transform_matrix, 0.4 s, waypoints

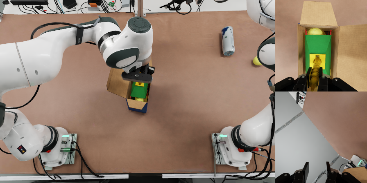R 653 -92 404, -15 94 -31, -61 -33 -72, 40. L 273 18 310, -1 0 -100, 16 99 -1, 19. Camera -81 21 1039, 35 1 -94, 0 -100 -1
right matrix: 0.782 -0.606 -0.146 0.653 -0.084 -0.334 0.939 -0.092 -0.618 -0.722 -0.312 0.404; gripper: 0.040
left matrix: -0.987 0.159 -0.010 0.273 0.159 0.987 -0.004 0.018 0.009 -0.006 -1.000 0.310; gripper: 0.019

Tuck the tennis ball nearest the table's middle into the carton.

right matrix: 0.782 -0.606 -0.147 0.652 -0.082 -0.334 0.939 -0.091 -0.618 -0.722 -0.311 0.404
left matrix: -0.988 0.156 0.003 0.272 0.156 0.988 0.004 0.026 -0.002 0.004 -1.000 0.294; gripper: 0.000
